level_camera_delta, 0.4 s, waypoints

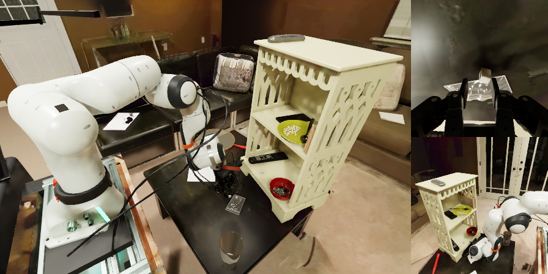R 105 885 691, 30 88 -37, 76 1 65, 35. Camera 915, -1 59 81, 100 2 0

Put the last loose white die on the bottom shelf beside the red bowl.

R506511503502500500497
